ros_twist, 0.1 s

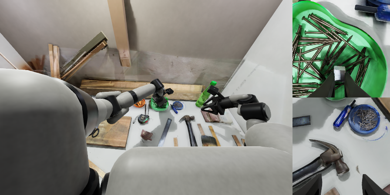R 421 -273 152, 37 52 -77, 82 -58 1, 41. L 539 -52 31, 16 -29 -94, -87 -49 0, 10. Base. Camera 65 62 600, 70 0 -72, 0 -100 0

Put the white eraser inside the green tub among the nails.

right_twist: {linear: {x: 0.000, y: 0.000, z: 0.000}, angular: {x: 0.00, y: 0.00, z: 0.00}}
right_gripper: {position: 0.042}
left_twist: {linear: {x: 0.005, y: -0.003, z: 0.002}, angular: {x: -0.01, y: -0.03, z: -0.02}}
left_gripper: {position: 0.005}
cmd_vel: {linear: {x: 0.000, y: 0.000}, angular: {z: 0.00}}
